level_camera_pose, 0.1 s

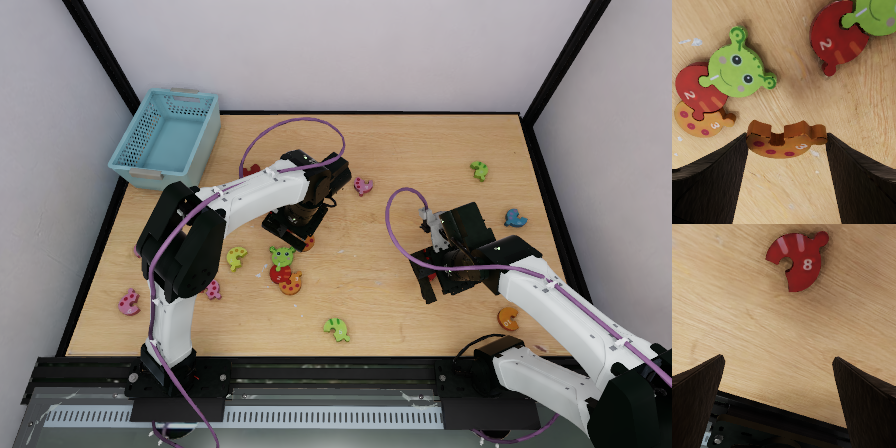R 227 770 300, -15 93 35, 92 0 38, 88. L -74 775 420, -29 94 18, 47 -2 88, 62. Camera 849, 0 86 50, 100 0 0
R557692325485593535592500538088 L482694355471594518547498588062

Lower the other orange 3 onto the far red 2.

R557692325485593534592500538089 L485695360463590523553500585049
